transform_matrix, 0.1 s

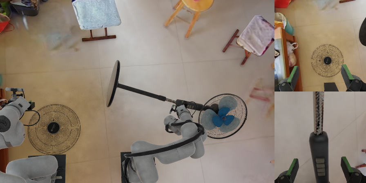R 441 -755 192, 56 -18 -81, 78 -23 58, 90. L 347 371 788, 49 2 -87, 0 -100 -2, 91. Camera 0 -3 2250, 26 -17 -95, -5 -98 17
right matrix: 0.287 0.780 0.557 0.441 0.958 -0.225 -0.179 -0.755 -0.014 0.584 -0.811 0.192; gripper: 0.090
left matrix: 0.874 -0.001 0.486 0.347 -0.011 -1.000 0.019 0.371 0.486 -0.022 -0.874 0.788; gripper: 0.091

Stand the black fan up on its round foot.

right matrix: 0.277 0.777 0.566 0.454 0.961 -0.209 -0.183 -0.767 -0.024 0.594 -0.804 0.169; gripper: 0.091
